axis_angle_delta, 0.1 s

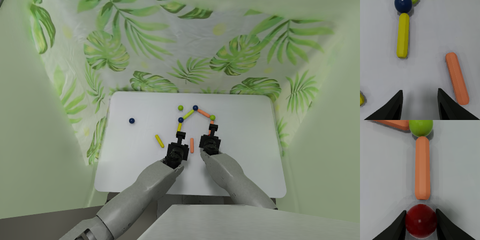R 457 -92 21, 61 -13 -78, -21 -98 0, 34. L 400 72 65, 59 -13 -79, -21 -98 0, 41. Base. Head 0 66. Camera 159 63 984, 39 1 -92, 0 -100 -1

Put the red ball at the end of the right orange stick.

right position: 0.5 -0.1 0.1; rotation: 0.81 0.50 0.29 0.4; gripper: 2.3
left position: 0.0 0.0 0.0; rotation: -0.17 0.77 0.62 0.1; gripper: 4.2
base: 0.0 0.0 0.0
head: 0.0 0.1
